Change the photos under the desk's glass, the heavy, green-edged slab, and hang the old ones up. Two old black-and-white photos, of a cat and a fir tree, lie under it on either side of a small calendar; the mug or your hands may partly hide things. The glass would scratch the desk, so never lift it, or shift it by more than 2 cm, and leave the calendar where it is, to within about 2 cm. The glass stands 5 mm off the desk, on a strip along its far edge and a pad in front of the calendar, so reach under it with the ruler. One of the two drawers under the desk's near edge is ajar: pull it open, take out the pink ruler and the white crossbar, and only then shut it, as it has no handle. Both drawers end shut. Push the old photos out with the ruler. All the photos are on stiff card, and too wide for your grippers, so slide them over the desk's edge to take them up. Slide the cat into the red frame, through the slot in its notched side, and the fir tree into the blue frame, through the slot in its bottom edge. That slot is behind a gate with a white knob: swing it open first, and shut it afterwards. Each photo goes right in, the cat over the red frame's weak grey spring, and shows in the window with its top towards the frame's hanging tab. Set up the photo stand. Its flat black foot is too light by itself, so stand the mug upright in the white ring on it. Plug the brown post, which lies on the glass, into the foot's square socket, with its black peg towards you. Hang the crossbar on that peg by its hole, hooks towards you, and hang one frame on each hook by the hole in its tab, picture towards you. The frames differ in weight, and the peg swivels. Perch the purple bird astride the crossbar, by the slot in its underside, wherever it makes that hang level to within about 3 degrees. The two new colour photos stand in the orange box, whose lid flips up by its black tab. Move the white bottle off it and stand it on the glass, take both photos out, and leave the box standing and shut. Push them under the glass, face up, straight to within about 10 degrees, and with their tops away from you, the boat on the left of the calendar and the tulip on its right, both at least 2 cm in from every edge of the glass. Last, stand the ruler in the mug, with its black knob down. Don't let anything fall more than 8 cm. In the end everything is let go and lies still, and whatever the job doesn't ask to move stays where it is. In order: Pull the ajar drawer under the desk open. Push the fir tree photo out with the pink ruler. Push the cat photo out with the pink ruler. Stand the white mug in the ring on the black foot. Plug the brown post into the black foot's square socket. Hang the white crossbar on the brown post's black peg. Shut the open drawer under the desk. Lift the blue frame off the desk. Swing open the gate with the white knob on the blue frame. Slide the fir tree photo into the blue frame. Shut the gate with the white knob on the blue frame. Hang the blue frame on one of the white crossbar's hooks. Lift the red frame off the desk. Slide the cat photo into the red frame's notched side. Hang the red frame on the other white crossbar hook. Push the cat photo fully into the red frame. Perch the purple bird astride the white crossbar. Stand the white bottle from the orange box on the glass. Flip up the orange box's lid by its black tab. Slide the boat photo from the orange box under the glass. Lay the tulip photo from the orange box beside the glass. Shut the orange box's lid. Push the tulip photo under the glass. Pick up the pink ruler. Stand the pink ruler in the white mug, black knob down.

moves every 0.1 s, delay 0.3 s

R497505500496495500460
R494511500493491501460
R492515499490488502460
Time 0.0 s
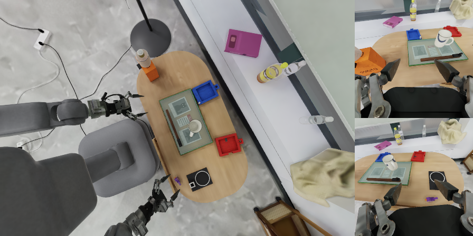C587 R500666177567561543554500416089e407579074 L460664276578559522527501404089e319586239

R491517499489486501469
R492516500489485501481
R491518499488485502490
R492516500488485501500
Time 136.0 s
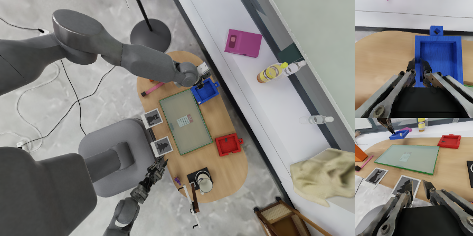C587 R485691201548563561575506435029e426594081 L537694316537590521552499415014e428584306

R519475526501493499500 L482488487497493503490
R518474528502493500500 L484487486496493502490
R519475526501493500500 L485487487496494502490
R519474527501493499500 L483487489497494502490e492494508
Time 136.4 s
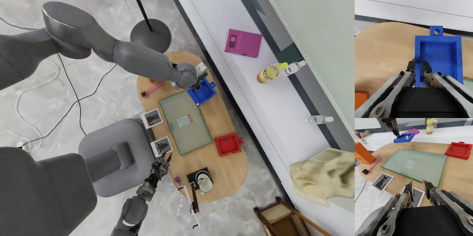C587 R490682212541563566582507443029e433596083 L530688312531593521560499420014e424583309

R519474527501492499500 L483487488497493502490e493494507
R518475528502492499500 L484486489498494503490
R519474528502493499500 L485486488497494502490
R517476527501493500500 L484486488497493502490
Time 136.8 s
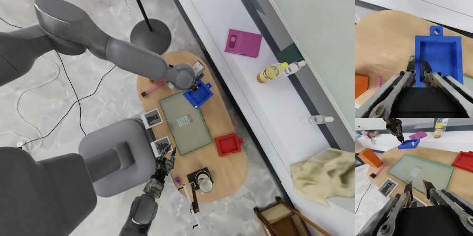C587 R496673222533562571587508452029e441599087 L522684307525595520568497427014e421582312

R517476527501493500500 L482487490497493503490
R518476527501493500500 L484487488496493502490
R518476527501493500500 L483487489497493502490
R518476527501493499500e539497517 L482488489497494503490
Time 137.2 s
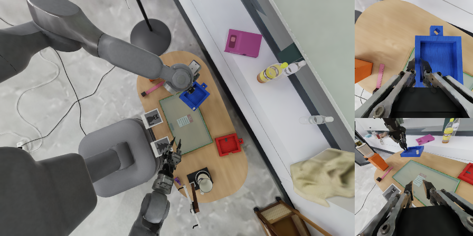C587 R501664233524561575592510462029e451602092 L515679302518597518576498434014e418581313

R517476527501493499500e541493516 L484487488497494502490
R517480523500493499500 L486488491497494502490
R515483519500494499500 L487490491497495502490
R511486516501496500500 L490492493498496501490e499489507
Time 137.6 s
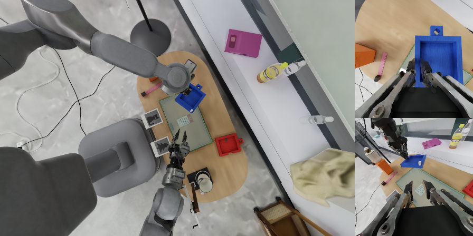C587 R507655244516560578595511472029e463603099 L508674298513598516582499443014e415581315

R507491510e521490505 L494495496e502486508
R504499509500499500500e521489504 L496495499500498501490
R505504508 L495495498
R504504509 L495496497499498500490
